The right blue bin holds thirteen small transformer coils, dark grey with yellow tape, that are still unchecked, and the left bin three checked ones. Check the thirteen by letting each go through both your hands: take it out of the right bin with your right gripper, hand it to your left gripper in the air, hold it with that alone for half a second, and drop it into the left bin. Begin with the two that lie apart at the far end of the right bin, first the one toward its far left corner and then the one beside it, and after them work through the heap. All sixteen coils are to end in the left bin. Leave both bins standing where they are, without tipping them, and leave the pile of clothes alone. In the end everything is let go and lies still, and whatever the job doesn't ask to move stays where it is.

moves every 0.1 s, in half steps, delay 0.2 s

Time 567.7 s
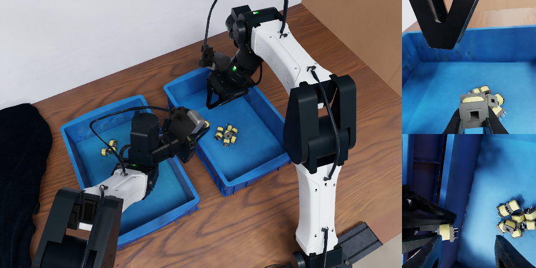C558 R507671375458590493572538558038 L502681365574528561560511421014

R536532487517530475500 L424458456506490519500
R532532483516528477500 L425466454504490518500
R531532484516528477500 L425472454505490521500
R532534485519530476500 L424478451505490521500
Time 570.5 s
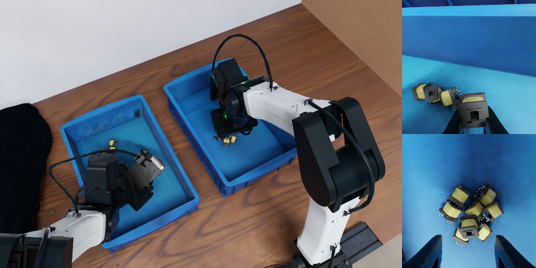C558 R516692372491595530595500530038 L470696341542562567568527432014

hold
hold
hold
R512520499497502501493 L500500500498500499519
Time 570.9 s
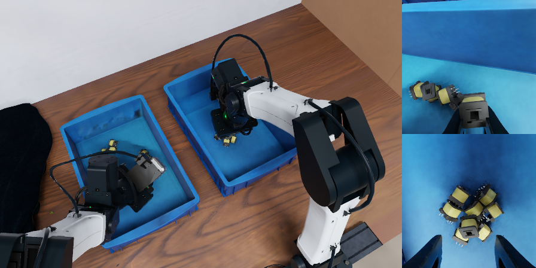C558 R516692372491595530595500530038 L469697341542562567567528432014

R521536499496504500493 L500500500498500499519
R522538496494504499500 L500500500500500500511
R517542498494504499500
R512546499494502499500
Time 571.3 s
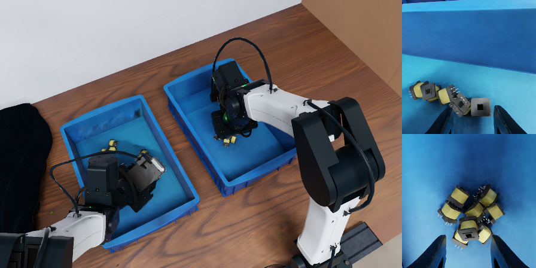C558 R516694372491595531595500530031 L469697341542562567567528432032

R511550497492502498500
R511552492490502497500
R511544492492502498500
R505530496494500499500
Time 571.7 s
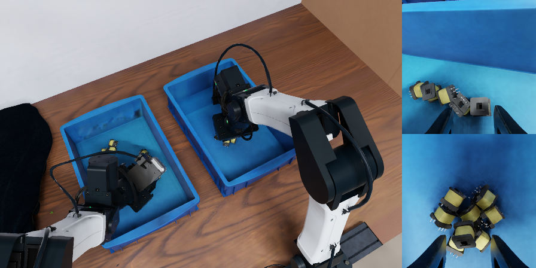C558 R517697372490594532596500529031 L469697341542562567567528432032

R500522496494498499500
R495516497
R490514497496496500500
R494514499
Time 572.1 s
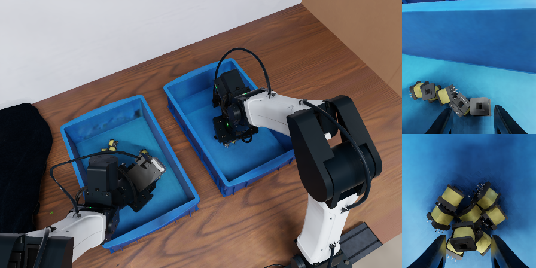C558 R517699372490594532596500529031 L469697341542562567567528432032

R494514499
R494514499
R494514499
R494514499
R496512500
R495506502
R495500504
R495496504
R497496505
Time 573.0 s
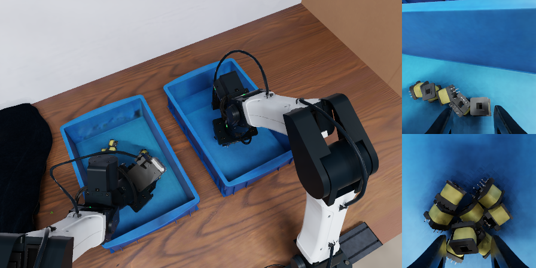C558 R517701371491595530596500530031 L469697341542562567567528432032

R497496505
R498496504
hold
hold
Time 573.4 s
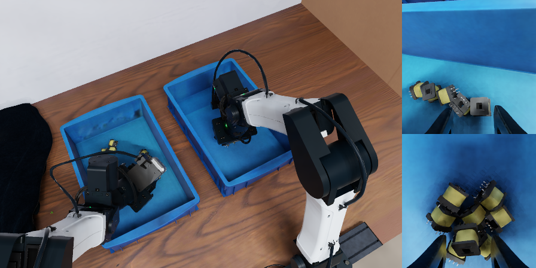C558 R516701372490595530595500530031 L469697341542562567567528432032

hold
hold
R500500500500500500478 L500500500500500500514
R500500500500500500478 L500500500500500500514
R500500500500500500490 L500500500500500500507
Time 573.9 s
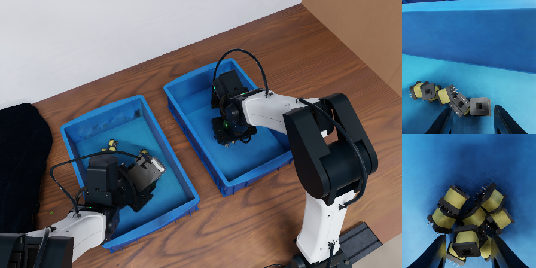C558 R516701372490595530595500530025 L469697341542562567567528432036

R500502500500500500495
R500500500500500500495
R500500500500500500495
R504482493492490507504
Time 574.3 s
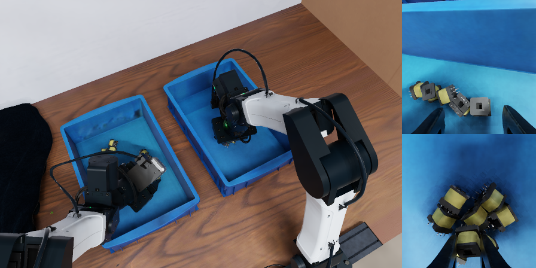C558 R516701372490595530595500530015 L469697341542562567567528432046

R506462488484480514500
R500434487479472523500 L503466504505504491500
R493412496480468530500 L504434509510508480500
R473394509484464535500 L526404520515516472500
R458388516486464536500 L539376534519518467500
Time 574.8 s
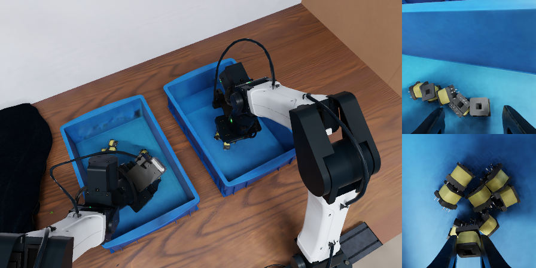C558 R518696368484597516592509538015 L470697341543562566567527431046

R450402519483462536500 L559356555526518464500
R448418518480464535500 L571354564527518462500
R455436517481466533500 L577378565523518465500
R459442517484470530500 L580410558517518468500
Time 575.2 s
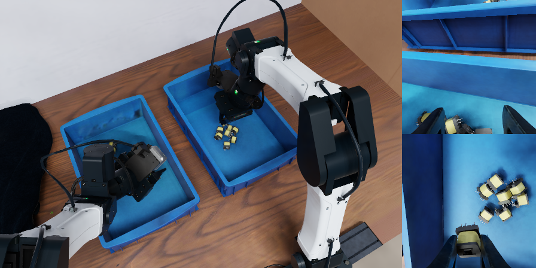C558 R512678370468595499582528551015 L474686346555551567566523428046

R466450514488476528500 L573446547509516471500
R478470511495484522500 L571468546505516473500
R491486509499492515500 L573470551508514472500
R501494503498498508500 L571470550508514475500
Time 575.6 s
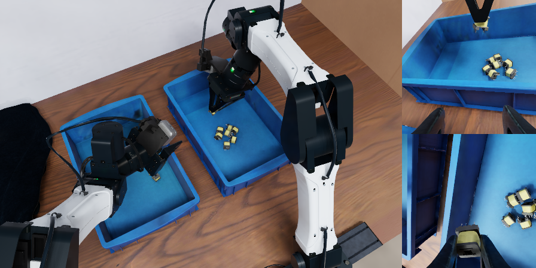C558 R506669372458589484569543558015 L485674356566535567563523426046

R504498502 L569480545506514476500
R505498503 L560482540506512476500
R506500501 L554484535507512479500
R505500503 L547488527503510481500
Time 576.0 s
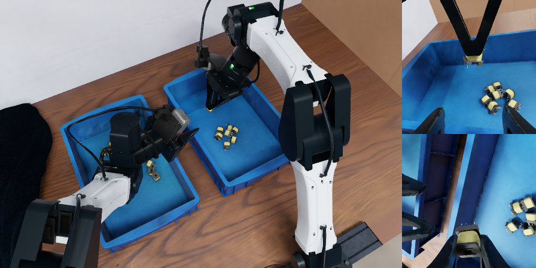C558 R504668372456588483566545561015 L495673364573523564561520424046

L534484518503508486500
L528482515501506489500
L527478517501504494500
L527480518503504495500
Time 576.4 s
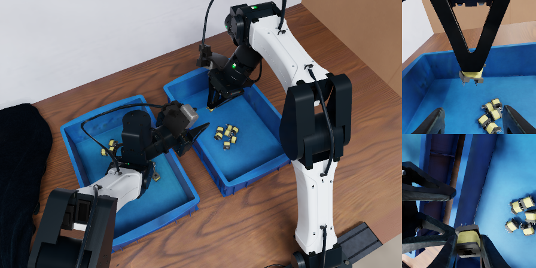C558 R505668373454587483566546559015 L501674368576517562560517422046

L526484516
L523490516
L521490516
L520488517
